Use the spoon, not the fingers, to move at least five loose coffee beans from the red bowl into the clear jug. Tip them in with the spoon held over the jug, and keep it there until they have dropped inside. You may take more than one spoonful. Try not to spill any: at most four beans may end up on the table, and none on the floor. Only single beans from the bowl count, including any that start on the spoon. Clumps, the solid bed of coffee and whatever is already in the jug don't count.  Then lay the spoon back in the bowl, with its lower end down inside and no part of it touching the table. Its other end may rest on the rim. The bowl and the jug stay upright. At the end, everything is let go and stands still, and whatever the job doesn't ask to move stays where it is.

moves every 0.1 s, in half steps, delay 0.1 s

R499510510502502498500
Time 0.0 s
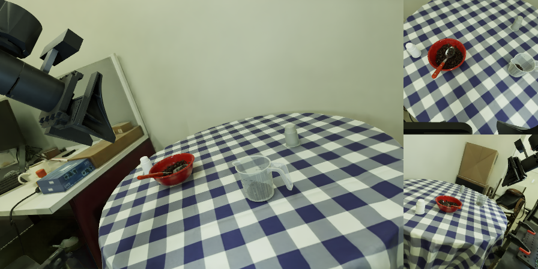C518 R443521346536571560587498450075

R495518519504504499500
R490540539507508497500
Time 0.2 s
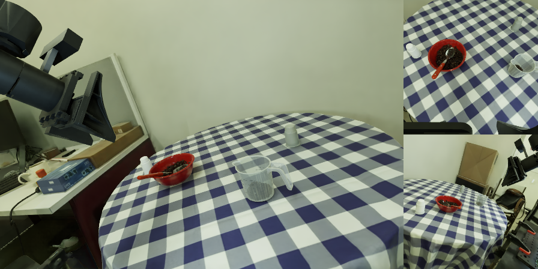C518 R443521346536570562587498451075

R487566551505512497500
R489584551502516498500
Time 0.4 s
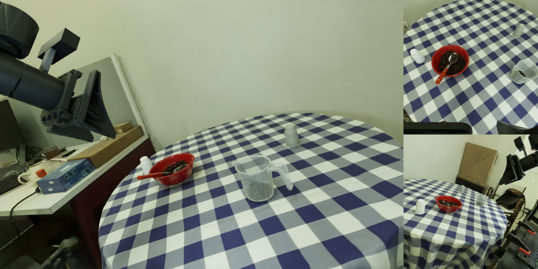C518 R441521350537567564587498451075

R496588556502518498500
R501592559503522496500
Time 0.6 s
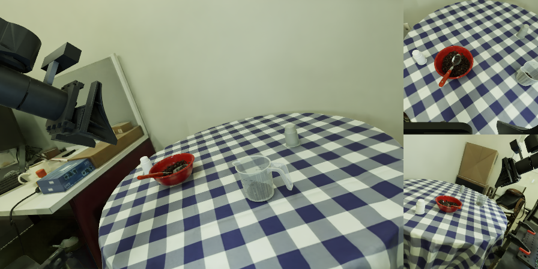C518 R439526354538565565587499450075

R501592561505522497500
R502572541502518498500
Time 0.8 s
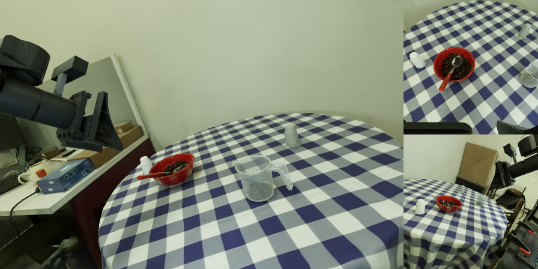C518 R438531359541564565585498448075

R504572541505518497500
R502574545505520497500
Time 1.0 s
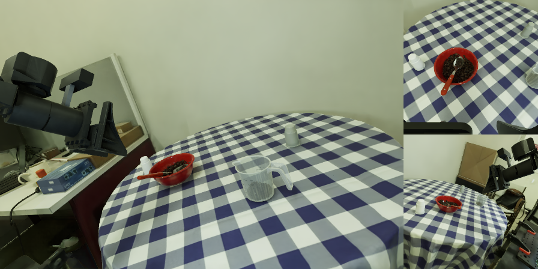C518 R438535364543562565584499446075

R494592556505520497500
R490604555503520496500
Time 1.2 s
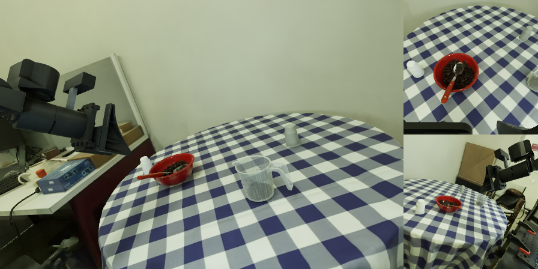C518 R437537368546559566582499443075

R494600552503520496500
R500586544505520495500
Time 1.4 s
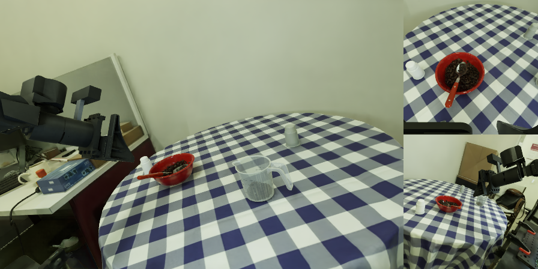C518 R435546375548558565581499441075

R500574538507520495500
R500566530505518495500
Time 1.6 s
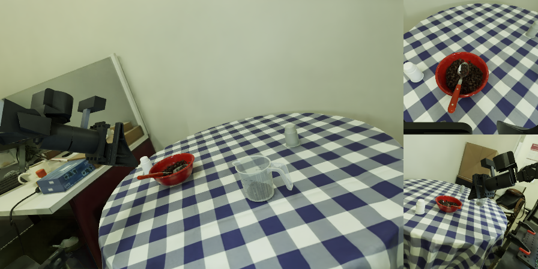C518 R435549378551557565579499439075

R501562522503518496500
R502558514500516498500
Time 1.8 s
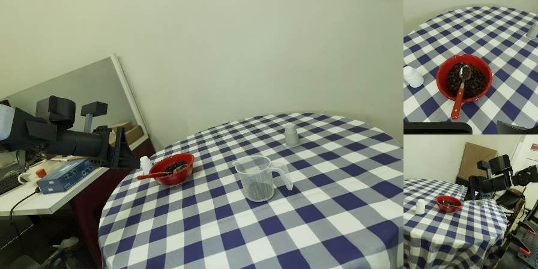C518 R434552382553554565578499437075

R503548505500514498500
R503540505500512498500
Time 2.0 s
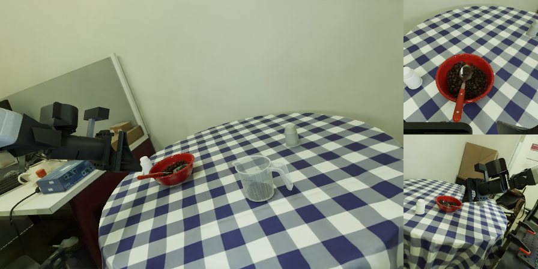C518 R434554383555553564576499435075

R501538506500510498500
R499546504496508499500
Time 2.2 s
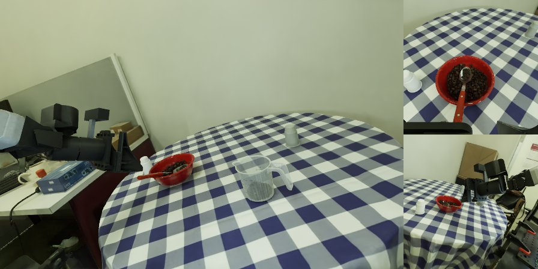C518 R434554384556551565575500434075

R497550504494508499500
R497546504496508499500
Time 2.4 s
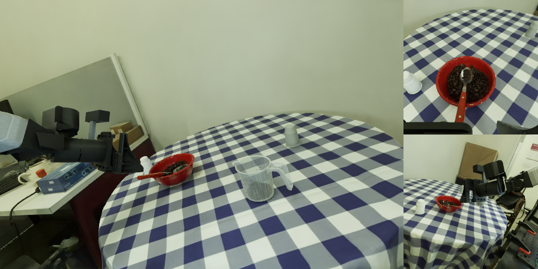C518 R434556385557551564575500434075

R499538504496508499500
R499534504498508500500
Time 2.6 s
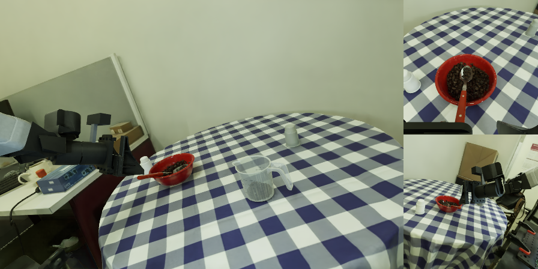C518 R434557386558551564574500433075

R502530502498508500500
R502528500496506499500
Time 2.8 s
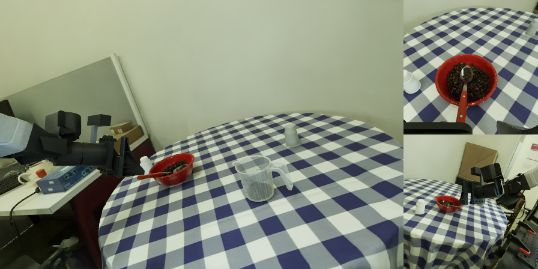C518 R434558386558551564574500433075

R500528498496506499500
R501526496496506499500
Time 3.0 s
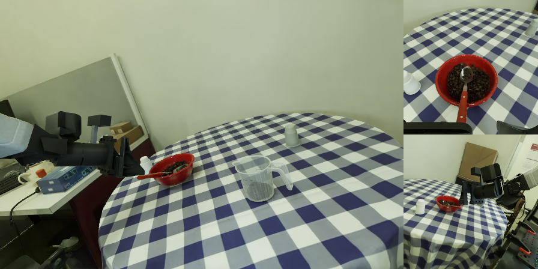C518 R434558386558550564574500432075

R501528496494504501500
R501530496494504501500
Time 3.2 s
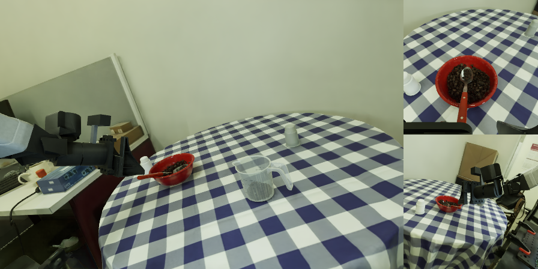C518 R434558387559550564573501432075

R501526494494504501500
R501518494
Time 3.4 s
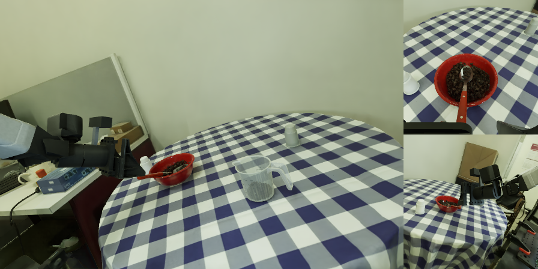C518 R434560386559551563573500431075

R499506496
R498504498
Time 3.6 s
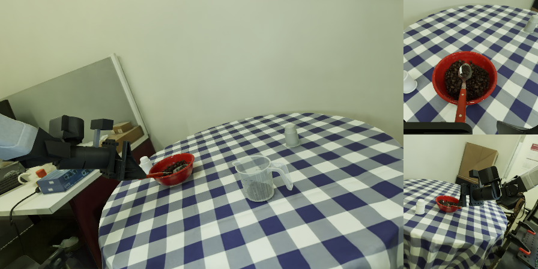C518 R434561386560551562572499431075

R498504498
R500504498
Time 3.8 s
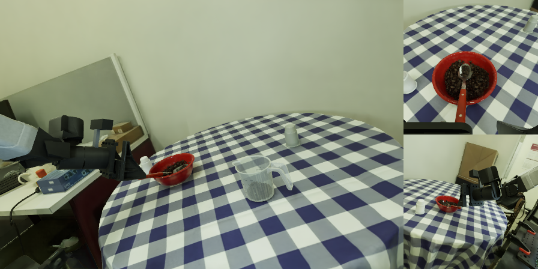C518 R434561386560551562572500430075

R501504496
R500504498
R500504498
R500504498
hold
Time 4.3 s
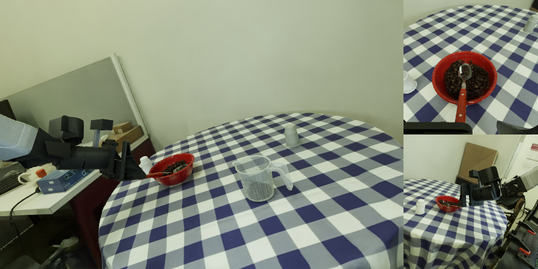C518 R434561386560551561572499430075

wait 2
R503510508
R505520519
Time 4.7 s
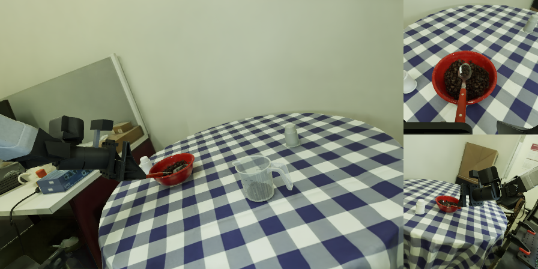C518 R434561386560551561572499430075

R506526527
R506520527
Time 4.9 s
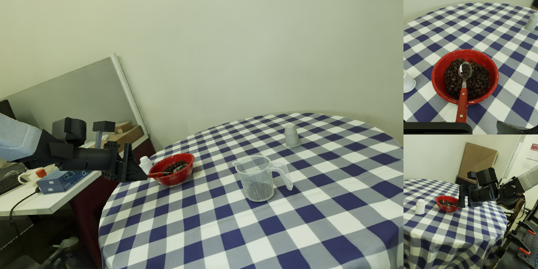C518 R434564387560553560572498430075

R508510527
R508500529508500499500
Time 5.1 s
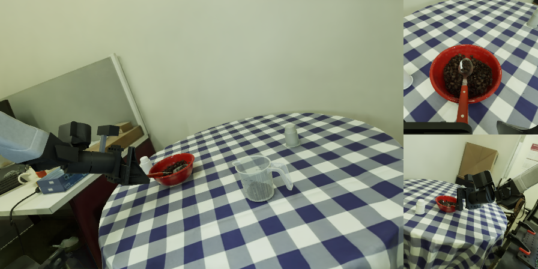C518 R434567388560554559572497430075

R508496529508498499500
R506494527508498499500
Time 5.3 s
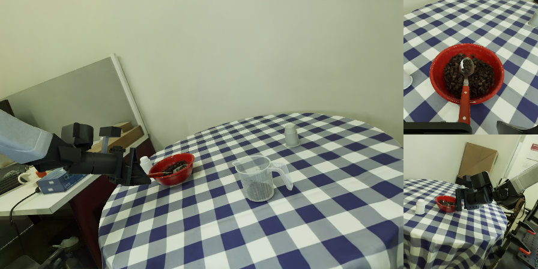C518 R434568390560554559572497430075

R506496525508498499500
R506498527508498499500
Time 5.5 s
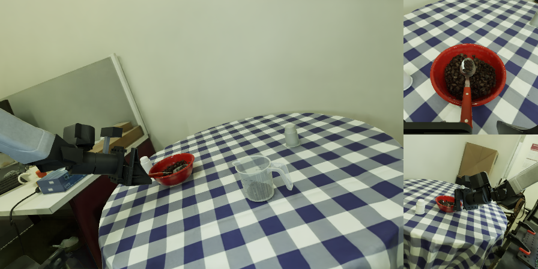C518 R434569391560554559572497430075

R506496525508498499500
R505494521508498501500
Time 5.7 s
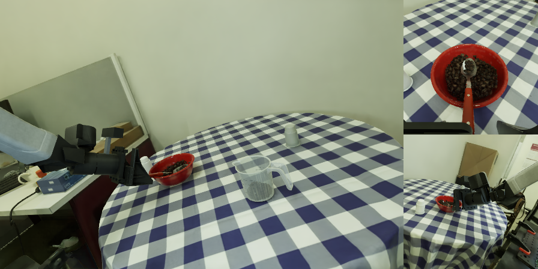C518 R434570392560554559572497430075

R504488517508498501500
R504486515508498499500
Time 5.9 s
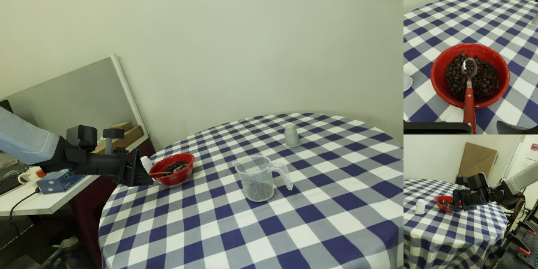C518 R434570392560554559572497430075

R504488515508498499500
R504488515508498501500
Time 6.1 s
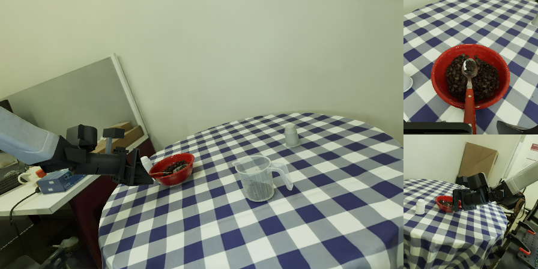C518 R434570393560554559572497430075

R502490512506498501500
R503494508
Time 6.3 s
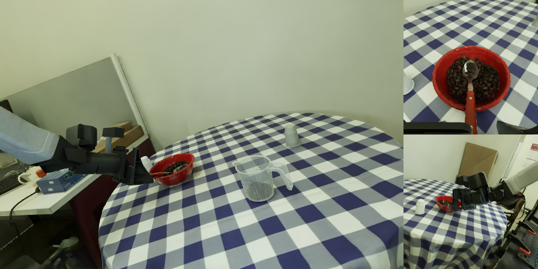C518 R435569393560553560572498430075

R501496506
hold
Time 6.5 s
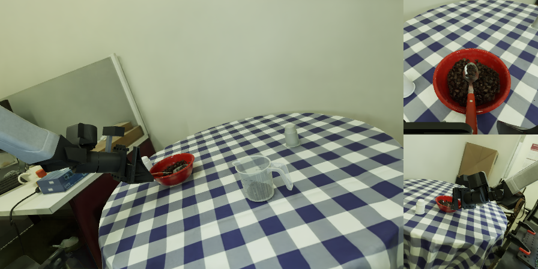C518 R435569394560552561572499430075

hold
hold
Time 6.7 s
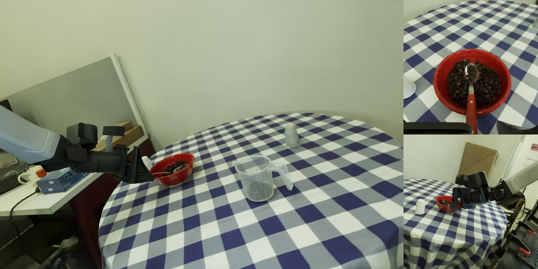C518 R435569394559552561572500431075

hold
hold
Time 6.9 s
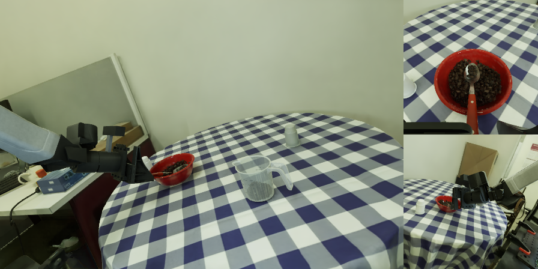C518 R435569394559552562572500431075

hold
R500502498498500500460
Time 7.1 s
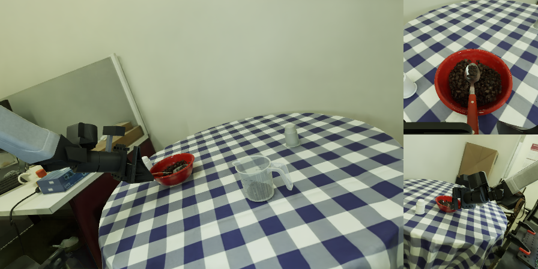C518 R435569394559552562572500431075

R500502498498500500460
R500502498498500500460
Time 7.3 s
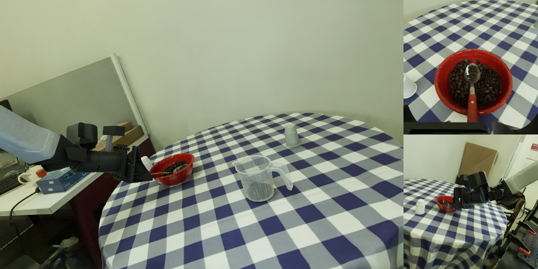C518 R435568395559552562572500431050

R501504496498500500461
R501504496498500500483
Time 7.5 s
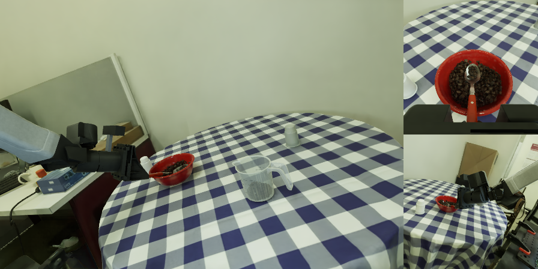C518 R435568395559552562572500431016

R499504496498500500485
R501504496498500500486
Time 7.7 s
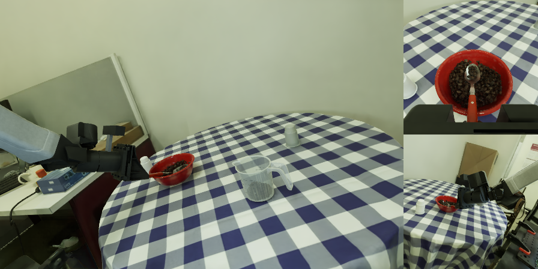C518 R435568395559552562572500431015

R501504496498500500486
R501498496500500498490
R501492496501500496490
R501470496503500494490
R501450496507500491490
R501416496507502491490
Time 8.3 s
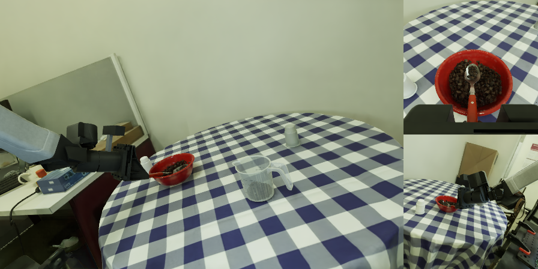C518 R435568395559552562573499431015

R501382496509502493490
R505350495509504493490
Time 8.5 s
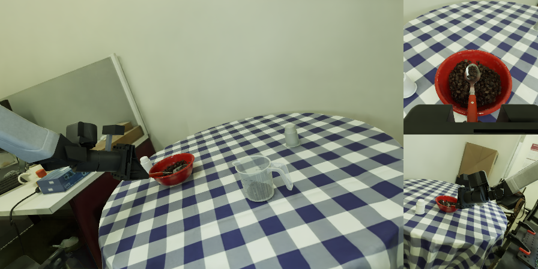C518 R435567394559552562573498432015

R506330501511504494490
R511342494509504493490
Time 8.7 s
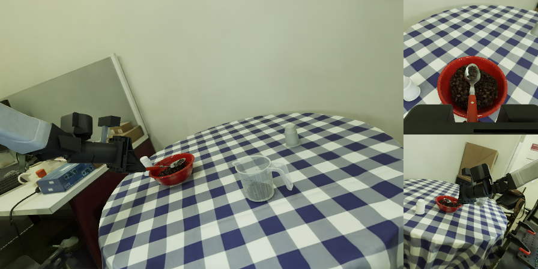C518 R435558395559551562573499432015

R513370478505504495490
R523414455
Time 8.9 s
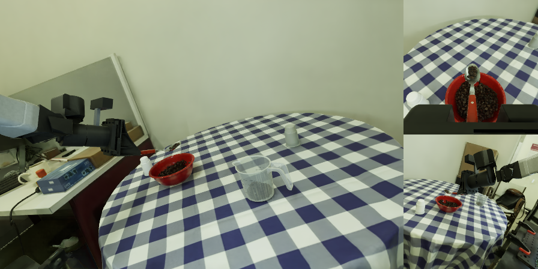C518 R435547397559548565573502432015

R535442442494504497490
R551458431
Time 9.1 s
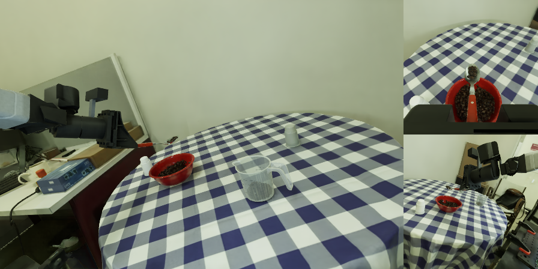C518 R437542395560548564573501431015

R556468423
R555476417
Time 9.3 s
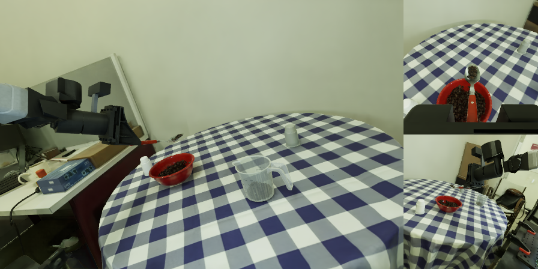C518 R444539389562548562571500429015

R552482419
R542480435505492497490
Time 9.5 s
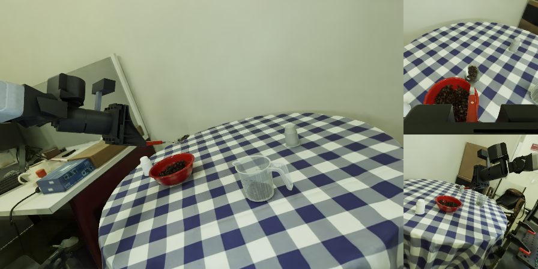C518 R448540384562550560570499428015

R541474441507492497490
R542468446511492496490
